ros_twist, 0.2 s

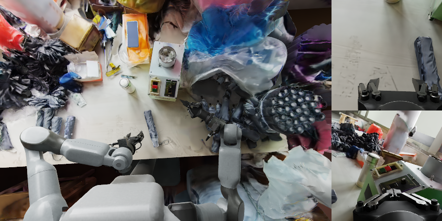R 442 -261 219, 60 76 -24, 77 -48 42, 0. L 271 13 87, 36 -4 -93, 14 -98 9, 71. Camera 337 -177 1082, 6 0 -100, -5 -100 0

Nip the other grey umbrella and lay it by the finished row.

right_twist: {linear: {x: 0.000, y: 0.000, z: 0.000}, angular: {x: 0.00, y: 0.00, z: 0.00}}
right_gripper: {position: 0.000}
left_twist: {linear: {x: -0.005, y: -0.142, z: 0.000}, angular: {x: -0.06, y: 0.01, z: 0.07}}
left_gripper: {position: 0.071}
